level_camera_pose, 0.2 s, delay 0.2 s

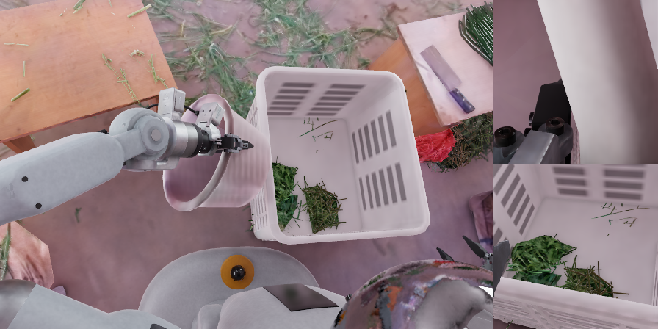R 689 784 45, -34 50 79, 94 13 32, 92. L 174 791 260, 77 61 17, 64 -75 -19, 23. Camera 1307, 21 94 26, 98 -22 0
R672696261466550579594513532092 L544698315577561517564425481023

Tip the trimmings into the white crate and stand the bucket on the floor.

L540713315563576518578441479000
